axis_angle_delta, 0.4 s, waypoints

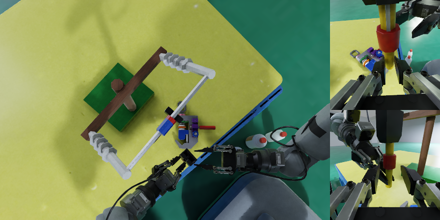R 396 18 177, 71 71 0, 71 -71 -1, 41. L 421 46 132, 0 -87 -50, -100 0 0, 16. Camera 463 91 957, 14 -13 -98, -67 -74 0

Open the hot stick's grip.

right position: 1.0 1.1 0.4; rotation: -0.65 0.76 0.02 13.6; gripper: 4.0
left gripper: 0.0
